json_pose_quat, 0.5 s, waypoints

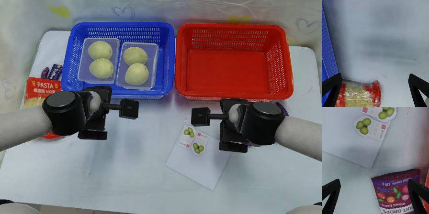R 301 -151 133, 1 7 -100, 100 -6 1, 89. L 312 188 166, 3 2 -100, -100 -1 -3, 89. Camera 88 -14 826, 37 6 -93, 5 -100 -5
{"right": {"position": [0.301, -0.151, 0.133], "rotation": [0.022, -0.726, -0.686, -0.029], "gripper": 0.089}, "left": {"position": [0.312, 0.188, 0.166], "rotation": [0.019, -0.710, 0.704, -0.005], "gripper": 0.089}}

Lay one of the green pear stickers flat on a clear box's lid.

{"right": {"position": [0.301, -0.078, 0.029], "rotation": [0.079, -0.788, -0.603, -0.095]}}
